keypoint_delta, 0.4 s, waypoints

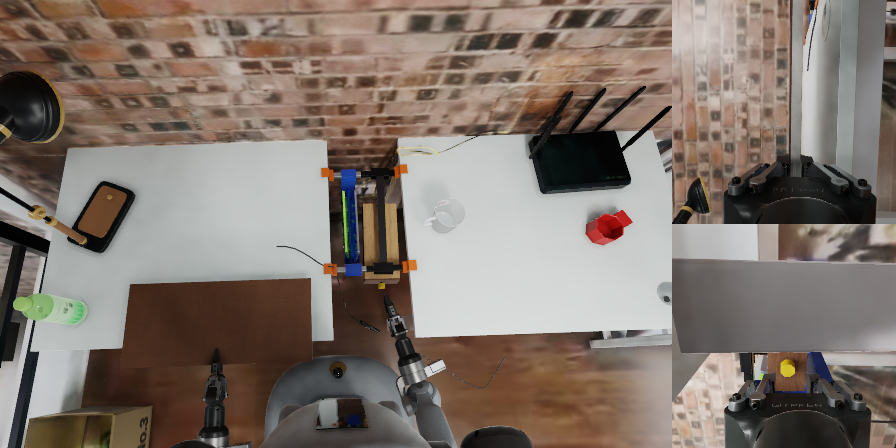R 152 1238 166, -31 0 95, 1 100 0, 35. L -299 1092 12, -4 0 100, 0 100 0, 12. Camera 1148, 0 95 31, 100 0 0

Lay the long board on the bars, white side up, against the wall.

R500500500500505500499496500 L509390600538509496527535500
